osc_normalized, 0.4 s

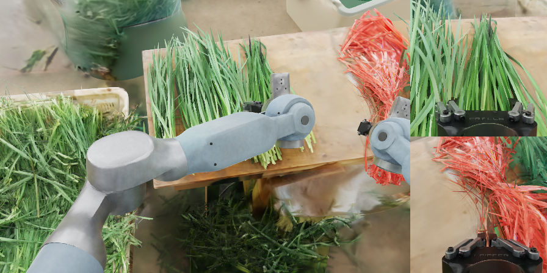R 712 -308 10, 58 -11 -81, -20 -98 -1, 5. L 720 -11 23, 59 17 -79, 28 -96 0, 78. Camera 125 20 913, 46 10 -88, 21 -98 0

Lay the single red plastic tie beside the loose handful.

[0.008, 0.000, 0.159, 0.002, -0.003, -0.001, 1.00, 0.000, 0.000, 0.000, 0.000, 0.000, 0.000, 0.27]
